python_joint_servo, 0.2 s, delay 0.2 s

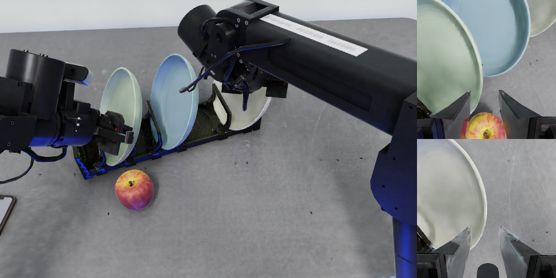R joints 34 117 107 -64 43 48, 436 -149 179, 54 -45 -71, -42 -87 24, 29. L joints -22 82 58 -22 13 -1, 352 110 167, 53 -47 -70, -50 -84 19, 29. Camera -46 -15 621, 63 -4 -78, -6 -100 0
right.servo_j([0.593, 2.038, 1.862, -1.115, 0.749, 0.846])
right.gripper.move(0.029)
left.servo_j([-0.389, 1.425, 1.018, -0.382, 0.220, -0.021])
left.gripper.move(0.029)

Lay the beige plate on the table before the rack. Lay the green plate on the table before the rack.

right.servo_j([0.520, 2.082, 1.823, -0.970, 0.734, 0.744])
right.gripper.move(0.018)
left.servo_j([-0.400, 1.554, 1.053, -0.279, 0.209, -0.034])
left.gripper.move(0.018)
